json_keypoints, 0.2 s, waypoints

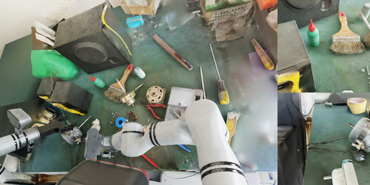R 151 276 63, -12 75 -65, 99 17 1, 18. L 235 419 147, 53 -21 -82, -37 -93 0, 64. Camera 145 -199 731, 32 43 -84, 15 -90 -40
{"right": {"points": [166.0, 185.5, 140.5, 132.3, 272.3, 62.5, 169.9, 278.7, 62.7]}, "left": {"points": [171.5, 443.5, 246.0, 219.6, 379.4, 147.2, 250.6, 457.7, 147.5]}}

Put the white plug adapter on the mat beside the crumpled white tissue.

{"right": {"points": [164.4, 186.0, 124.3, 139.4, 274.6, 46.7, 159.1, 277.9, 46.7]}}
